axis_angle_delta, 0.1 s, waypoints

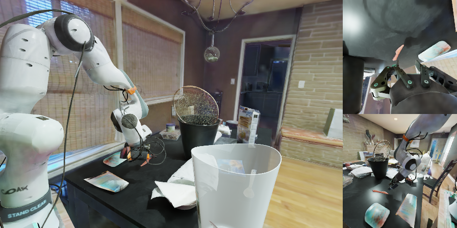R 511 157 98, 47 48 -74, -69 72 4, 60. Camera -18 -613 530, 70 68 -21, 70 -71 2

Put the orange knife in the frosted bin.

position: 2.2 0.0 -2.1; rotation: -0.10 -0.99 -0.03 2.0
